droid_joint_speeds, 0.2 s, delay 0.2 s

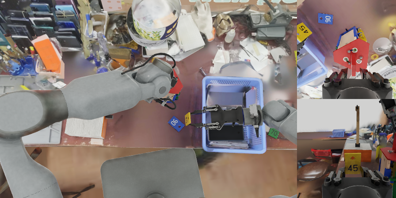R joints -13 13 -68 88 62 41 -51, 338 -178 155, 13 96 -25, 99 -14 0, 39. L joints -43 -80 88 -93 43 -33 35, 497 -120 228, 28 -26 -92, 69 72 0, 33. Camera 177 11 1228, 24 -4 -97, -18 -98 0

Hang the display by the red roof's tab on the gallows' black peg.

[0.00, 0.00, 0.00, 0.00, 0.00, 0.00, 0.00, 0.68, 0.01, -0.01, 0.01, 0.00, 0.01, 0.01, 0.00, 0.65]
